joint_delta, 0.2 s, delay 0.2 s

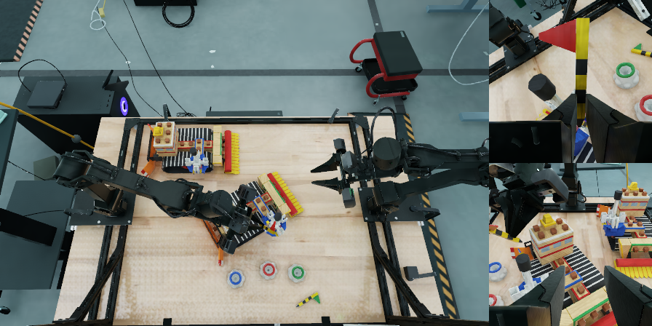R joints 3 39 46 -29 4 0, -1 -180 295, 0 92 -38, 100 -1 0, 29. L joints -14 96 71 -7 -4 22, -110 -28 222, -13 -84 -53, -86 36 -37, 7. Camera -304 19 1016, 43 -1 -90, -1 -100 0

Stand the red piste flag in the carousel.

R510497502496510507499 L597512356855505303493
